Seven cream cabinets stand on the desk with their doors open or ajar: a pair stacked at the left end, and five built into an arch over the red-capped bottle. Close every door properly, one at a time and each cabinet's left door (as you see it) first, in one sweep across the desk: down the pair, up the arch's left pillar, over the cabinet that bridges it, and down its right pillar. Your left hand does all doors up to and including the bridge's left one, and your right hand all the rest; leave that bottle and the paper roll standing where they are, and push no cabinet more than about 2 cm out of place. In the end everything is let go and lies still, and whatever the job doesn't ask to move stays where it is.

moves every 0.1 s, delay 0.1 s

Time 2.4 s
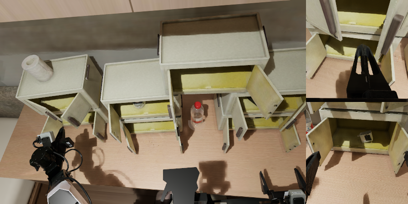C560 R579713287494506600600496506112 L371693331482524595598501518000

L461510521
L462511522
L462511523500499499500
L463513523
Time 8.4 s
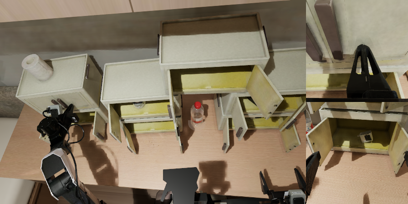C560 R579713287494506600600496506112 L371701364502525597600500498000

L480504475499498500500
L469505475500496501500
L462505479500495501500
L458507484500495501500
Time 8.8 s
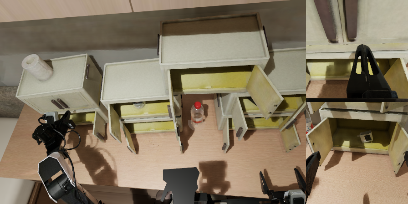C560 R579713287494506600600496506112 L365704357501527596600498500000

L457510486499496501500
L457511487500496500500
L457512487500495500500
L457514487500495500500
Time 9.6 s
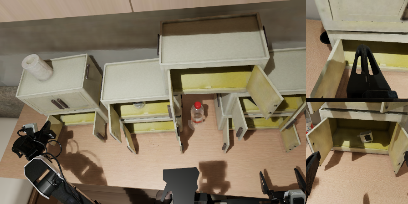C560 R579713287494506600600496506112 L337711348493526596600499508000

L459516486500496500500
L460517486500496500500
L460517485500496500500
L462520485500497500500
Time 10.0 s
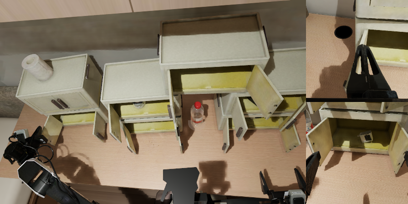C560 R579713287494506600600496506112 L324716344489526596599500512000

L464523485500497500500
L474530489499497499500
L484534492498498499500
L502530497
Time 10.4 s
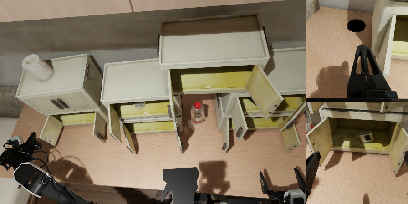C560 R579713287494506600600496506112 L313724340486526596599500515000

L515524500498500498500
L529513504497501498500
L538504508497502499500
L543496510498503500500
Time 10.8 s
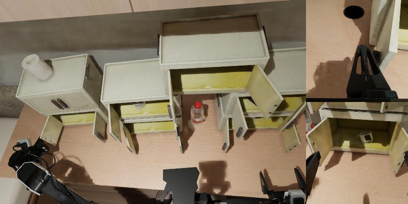C560 R579713287494506600600496506112 L318735340485530594599497517000

L543492513499503501500
L542491516
L542491518499503501500
L539492523500502500500
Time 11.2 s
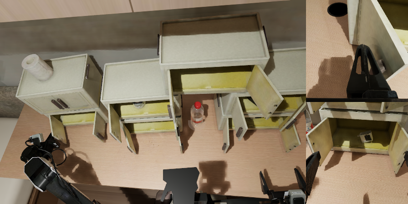C560 R579713287494506600600496506112 L332735345486533593599497516000

L535492527500501501500
L530494533501501502500
L527495537502501501500
L520495533502501501500
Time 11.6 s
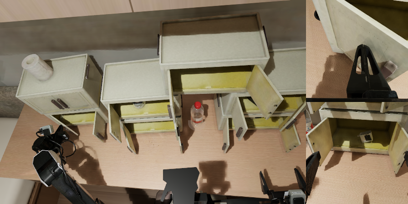C560 R579713287494506600600496506112 L341734355483534593598498518000

L515498528502501501500
L509499518
L507500511
L505499500500499500500
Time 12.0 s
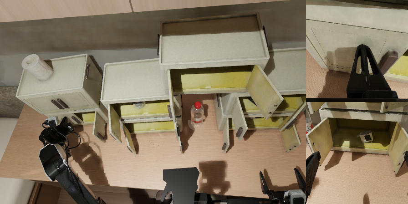C560 R579713287494506600600496506112 L345733364483531593598499518000

L506498495
L513496483498499500500
L516491472498498500500
L523487470498498501500
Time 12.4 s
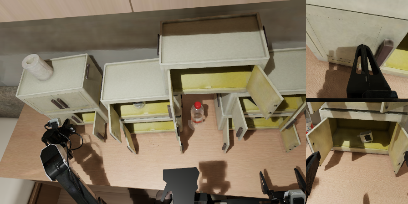C560 R579713287494506600600496506112 L348735360482535592598497521000

L526485471499498501500
L528486473499498501500
L531488475499498501500
L533489476499499501500
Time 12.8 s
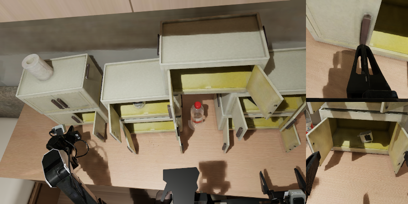C560 R579713287494506600600496506112 L357734350478539589597498525000

L535490476499499500500
L535490477499499500500
L535490477499500500500
L535491477499500500500
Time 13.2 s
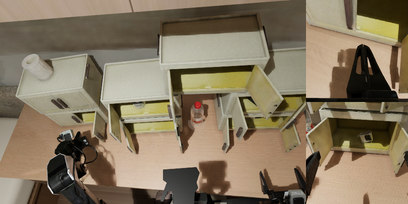C560 R579713287494506600600496506112 L369734341475543587596498528000

L535492478
L537493479500501500500
L537494479499501500500
L540494486
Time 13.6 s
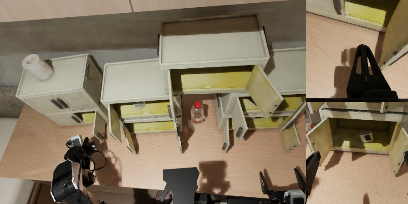C560 R579713287494506600600496506112 L381733333473546585595499531000

L542494493501502499500
L541497507501504499500
L537499517502504499500
L524500523502503499500
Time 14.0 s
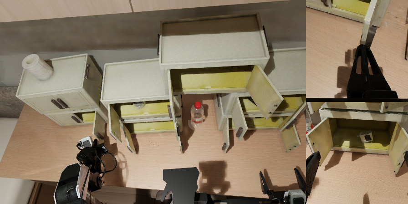C560 R579713287494506600600496506112 L393733332472546584595498533000

L512503525501501500500
L490503522501497501500
L475504519500496501500
L466503515500494501500
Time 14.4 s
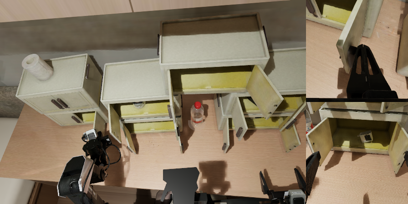C560 R579713287494506600600496506112 L395732341471543586594497533000

L461502515501493502500
L461501516501493502500
L461502516501493502500
L465502521501493502500
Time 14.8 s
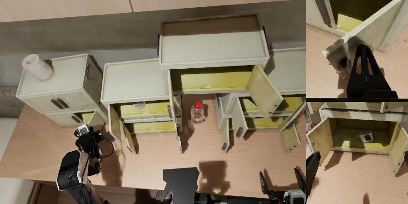C560 R579713287494506600600496506112 L382732347464541584592498540000

L470502523501493502500
L480502516501496501500
L488502515501497501500
L490502515501497501500
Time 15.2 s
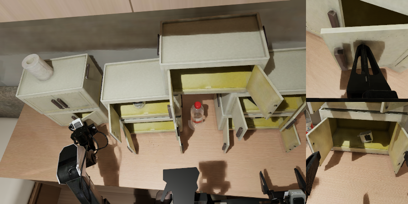C560 R579713287494506600600496506112 L373732355458538582589500546000

L493501517
L495502514501498500500
L497501510
L499501508
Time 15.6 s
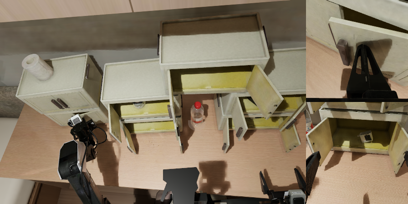C560 R579713287494506600600496506112 L370733360454537581587500549000

L499500507
L499499508501499501500
L499499508
L500500508
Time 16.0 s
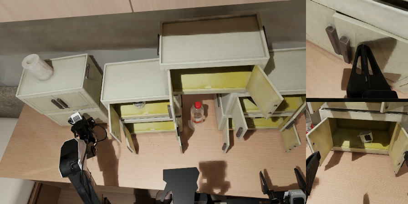C560 R579713287494506600600496506112 L369733363453536581586500550000

L500499506
L500499504
L501498503
L501498502
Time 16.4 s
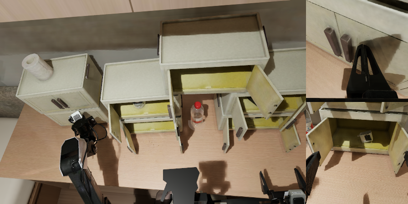C560 R579713287494506600600496506112 L368733364452536580586501551000

L502497502
L502498502
L502498502
L501498502
L501498502
L501498501
L501498500
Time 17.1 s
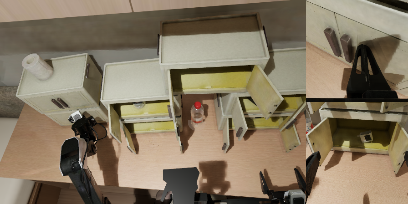C560 R579713287494506600600496506112 L368733365453536580586501551000

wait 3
L503499497
L506498493500499500500
L514497483498497499500
L518497473497496499500
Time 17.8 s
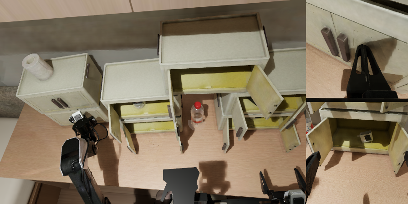C560 R579713287494506600600496506112 L370733365454535581587500550000

L522495468497496499500
L523493466497496500500
L523492467498497500500
L523493467498497500500
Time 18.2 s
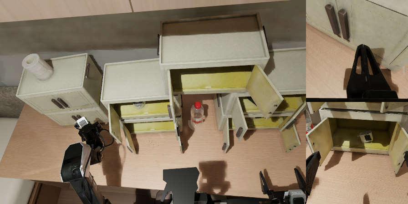C560 R579713287494506600600496506112 L379732353450539577584500555000

L522494465498496500500
L523495466498497500500
L523496466498498500500
L523497466498498500500
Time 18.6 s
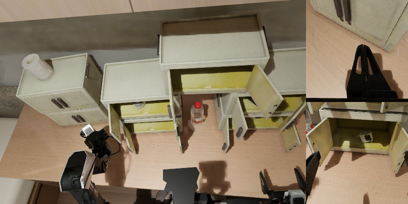C560 R579713287494506600600496506112 L388731342447541574581501558000

L523497466498498500500
L524498467498498500500
L525500467
L526502468498499501500
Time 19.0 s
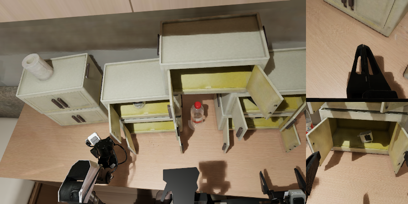C560 R579713287494506600600496506112 L395730332444542572579500561000

L527505469
L529507470498501502500
L529509471498501503500
L531513476498502504500
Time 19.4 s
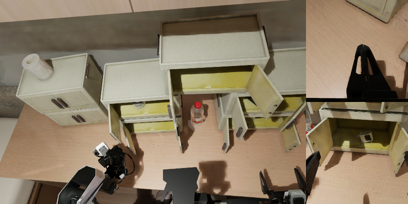C560 R579713287494506600600496506112 L406731320441542570577500564000

L533518481498503504500
L533526489496504506500
L531531494495505507500
L528530504496505507500
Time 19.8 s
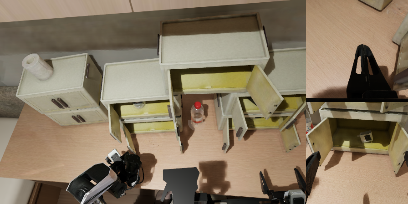C560 R579713287494506600600496506112 L418736315441539571577501563000

L525527513496505506500
L525520519497506505500
L526513520498507504500
L526508520499507502500
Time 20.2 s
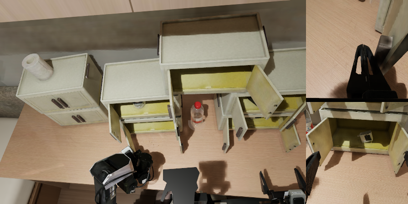C560 R579713287494506600600496506112 L429743322446538575582504556000

L525503522499508501500
L523499525499509501500
L520497526500509501500
L515496528500510501500
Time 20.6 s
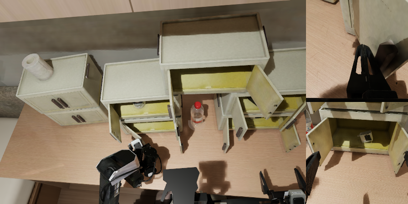C560 R579713287494506600600496506111 L440743332458538582590504544000

L509497531499511501500
L501498528500508501500
L495499524500504501500
L492503515499501502500
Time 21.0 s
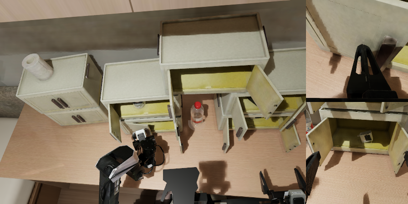C560 R579713287494506600600496506111 L447740343474538589596502527000

L491504510499500502500
L495499495499502502500
L499493484499504502500
L508488475499508502500
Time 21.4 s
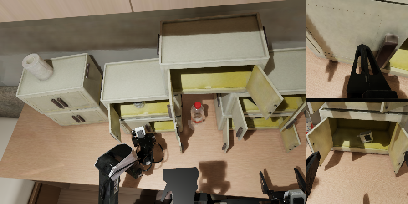C560 R579713287494506600600496506111 L447740345478538590597502523000

L517482474500511501500
L523480476501512501500
L527480478502513501500
L528482480502513501500
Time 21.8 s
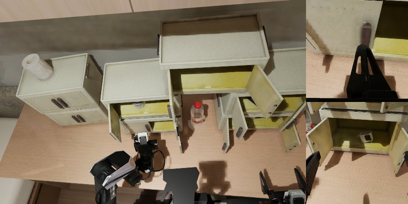C560 R579713287494506600600496506111 L455734337492536593600503508000

L529484481502513501500
L530484482502513501500
L530485482502513501500
L530485483502513501500
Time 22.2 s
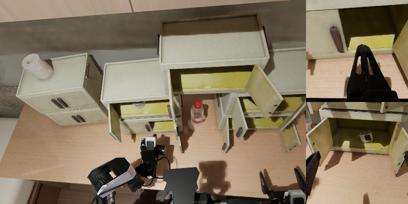C560 R579713287494506600600496506111 L467728331509533594599503489000

L531486483503513501500
L530486484503513501500
L532489484503513502500
L532489484503512502500
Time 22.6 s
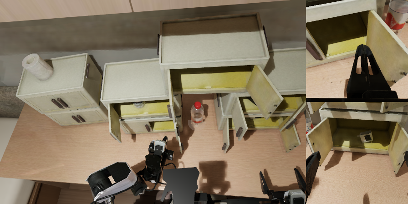C560 R579713287494506600600496506111 L480722326527529592596505471000

L532491484502512502500
L533496488502512502500
L534500491502511503500
L532512496502509505500
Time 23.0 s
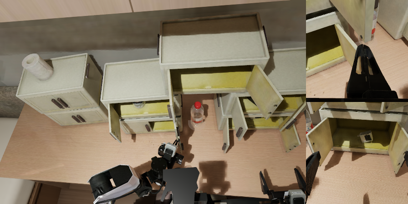C560 R579713287494506600600496506111 L494717321542525587589506455000

L530521500501507506500
L520533503500503508500
L512539505499500509500
L496537504498497509500
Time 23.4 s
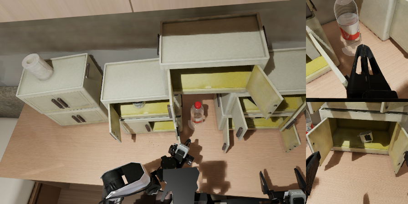C560 R579713287494506600600496506111 L505722322549524584584511447000

L483532503498495509500
L468522503498493508500
L459514505498491507500
L455510510497491506500
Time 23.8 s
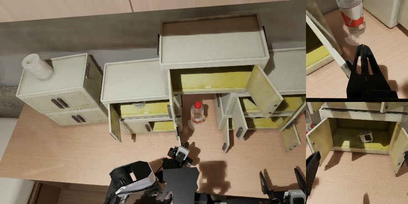C560 R579713287494506600600496506111 L500730321544529585585517450000

L455505514497491504500
L455503521497491503500
L456503524497490502500
L456504526497489502500
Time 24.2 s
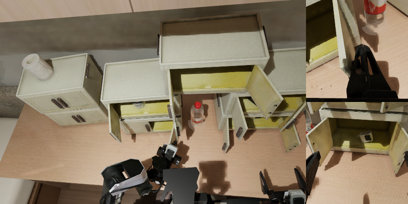C560 R579713287494506600600496506111 L487732325537533587588518456000

L460503529497490501500
L465503531498491501500
L473502524499492501500
L479502522499493501500
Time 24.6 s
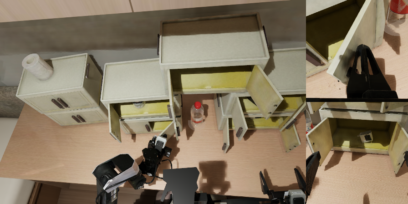C560 R579713287494506600600496506111 L476732334531535589591516462000

L484503521499494500500
L485502521499494500500
L487504517499495501500
L488505513498496501500
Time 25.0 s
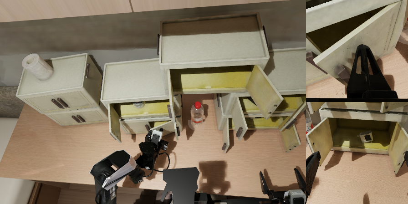C560 R579713287494506600600496506111 L473731340527534590593514466000

L490506510498496501500
L490505510499496502500
L491505510499497502500
L491506509498497501500
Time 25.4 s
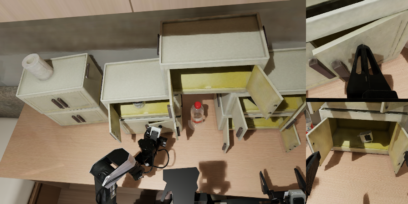C560 R579713287494506600600496506111 L472731344526533591594513468000

L491506509498497501500
L492506507498497502500
L492506505498497502500
L493506502499498502500
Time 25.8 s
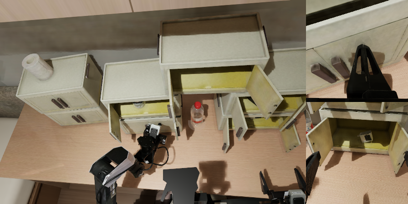C560 R579713287494506600600496506111 L471731346526534591594512469000

L493506502499498502500
L493506502498497502500
L493506502498497502500
L494504502
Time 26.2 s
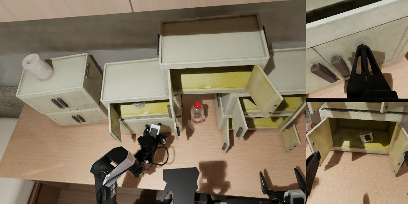C560 R579713287494506600600496506111 L471732346525535590594512469000

L495502501
L496502501
L497501501
L498501501
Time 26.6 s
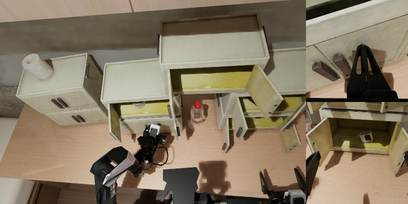C560 R579713287494506600600496506111 L470732346524535590594513470000

L498500501
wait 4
L493494493
L487487485499498499500
L484479477499499498500
L484472473501500497500
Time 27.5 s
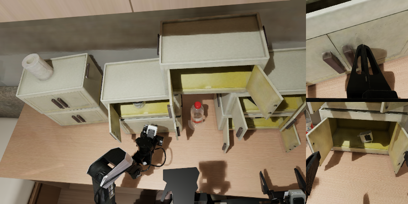C560 R579713287494506600600496506111 L465732344520538590595513473000

L482471472501500496500
L481473472501500496500
L479473472502499496500
L478474473502499496500
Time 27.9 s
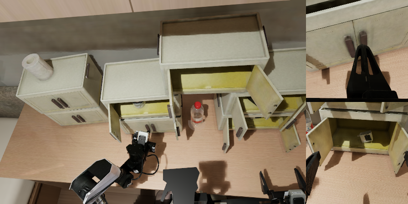C560 R579713287494506600600496506111 L458726335518539590596511476000

L477475473502499497500
L476476473503499497500
L475476473503499496500
L474478474504498496500
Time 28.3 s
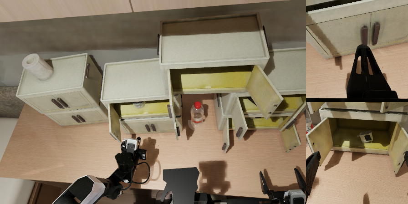C560 R579713287494506600600496506111 L448719325514538591598509481000

L473478475505497496500
L472481475504497497500
L470480479505496497500
L468478484506495497500
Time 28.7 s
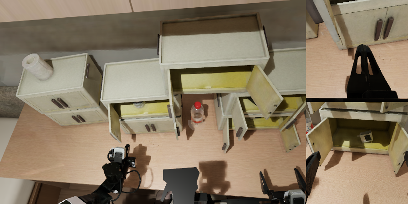C560 R579713287494506600600496506111 L437714316510536593599508487000

L468477496507493498500
L467476507507491499500
L476478517505492499500
L484483522503494500500
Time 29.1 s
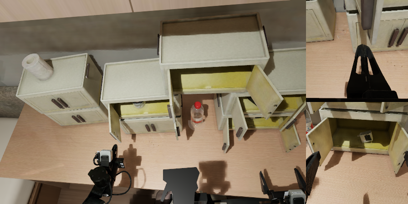C560 R579713287494506600600496506111 L425707316501529596600507497000

L505489524502500499500
L520496524499505499500
L534500522498508499500
L540501521499509498500
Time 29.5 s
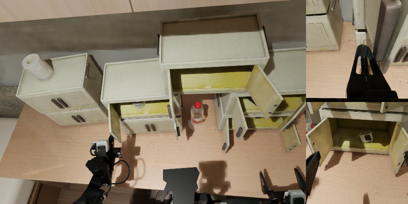C560 R579713287494506600600496506111 L425702325497526596600507501000

L545503520498510498500
L544504522498510498500
L542503523499510498500
L535504527499508499500
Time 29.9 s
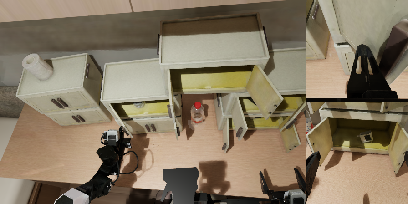C560 R579713287494506600600496506111 L435701333503526596600505495000

L530503531499506499500
L523504528500505499500
L517505523500504500500
L512506515499503500500
